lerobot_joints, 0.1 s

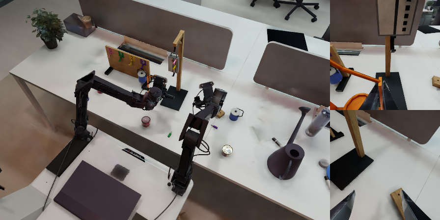R joints 2 97 65 -5 -33 -29, 470 -204 159, 65 55 -53, 68 -72 9, 69. L joints -56 104 68 16 -61 -17, 387 1 215, 97 10 -21, 10 -100 -1, 4. Camera -399 -448 1189, 53 30 -80, 49 -87 0
{"right_j1.pos": 1.7, "right_j2.pos": 97.0, "right_j3.pos": 65.5, "right_j4.pos": -5.3, "right_j5.pos": -32.6, "right_j6.pos": -29.2, "right_grip.pos": 79, "left_j1.pos": -56.0, "left_j2.pos": 104.3, "left_j3.pos": 68.1, "left_j4.pos": 16.4, "left_j5.pos": -60.8, "left_j6.pos": -16.5, "left_grip.pos": 4}

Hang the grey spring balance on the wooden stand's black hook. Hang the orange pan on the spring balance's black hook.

{"right_j1.pos": -1.5, "right_j2.pos": 102.5, "right_j3.pos": 71.8, "right_j4.pos": -13.7, "right_j5.pos": -37.6, "right_j6.pos": -38.3, "right_grip.pos": 80, "left_j1.pos": -57.5, "left_j2.pos": 110.6, "left_j3.pos": 76.2, "left_j4.pos": 11.7, "left_j5.pos": -63.6, "left_j6.pos": -19.0, "left_grip.pos": 0}
